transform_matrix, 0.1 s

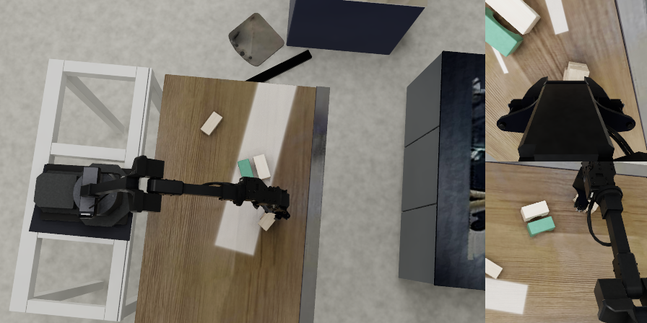R 416 -9 70, -2 -7 -100, 89 -45 1, 45. Camera 359 -109 1347, -1 16 -99, 100 6 0
matrix: 0.446 0.895 -0.018 0.416 0.892 -0.446 -0.065 -0.009 -0.066 0.013 -0.998 0.070; gripper: 0.045

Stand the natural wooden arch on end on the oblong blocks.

matrix: 0.121 0.993 0.014 0.407 0.978 -0.116 -0.171 0.045 -0.168 0.034 -0.985 0.079; gripper: 0.035
